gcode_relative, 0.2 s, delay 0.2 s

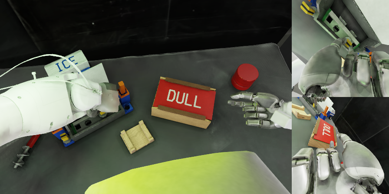R 432 -273 133, 42 91 -5, 8 1 100, 25, tips -47 -76 198, -44 -109 197, -25 -78 96, -5 -80 91, 14 -87 81. L 492 141 63, 25 32 -91, 37 -90 -21, 16, tips -44 81 193, -43 107 194, -26 76 99, -5 79 94, 13 84 83. Camera 167 43 784, 44 -7 -90, -16 -99 0

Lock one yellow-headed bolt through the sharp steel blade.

T1 G91 G1 X0.0 Y0.0 Z0.0 A0.0 B0.0 C0.0 S27.3
T2 G91 G1 X0.0 Y0.0 Z-2.9 A0.0 B0.0 C0.0 S0.0
